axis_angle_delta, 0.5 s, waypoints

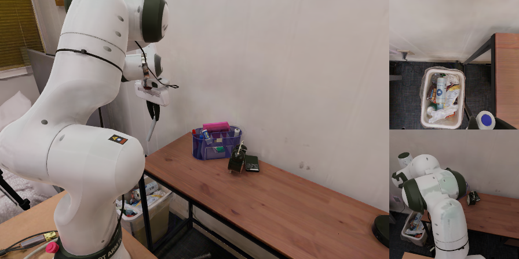R 545 392 128, 8 0 -100, -2 -100 0, 20. Camera -136 -374 616, 69 54 -48, 62 -79 0

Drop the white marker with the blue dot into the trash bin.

position: -4.7 4.2 -12.1; rotation: 0.01 1.00 -0.03 17.3; gripper: 0.8
